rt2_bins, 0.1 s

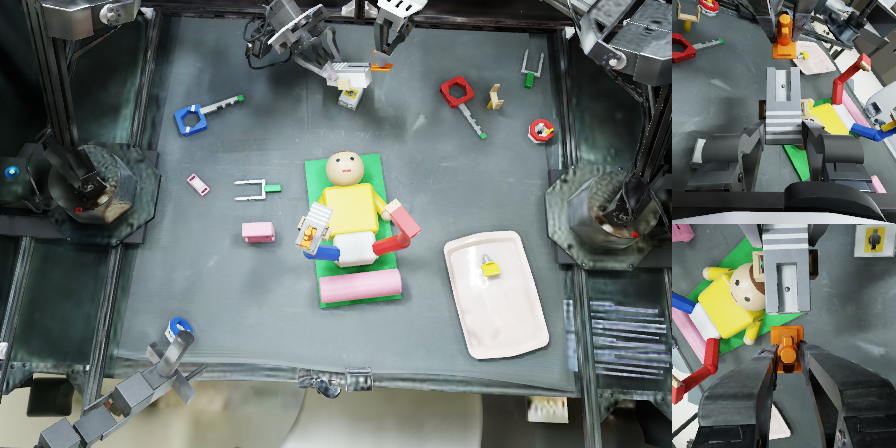R 202 -36 200, -43 28 -86, 79 -35 -50, 12. L 205 41 149, -60 -63 -49, -78 35 51, 31. Camera -292 25 909, 28 0 -96, 5 -100 1

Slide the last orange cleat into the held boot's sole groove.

0 129 128 128 128 128 128 255 128 128 128 128 128 128 255
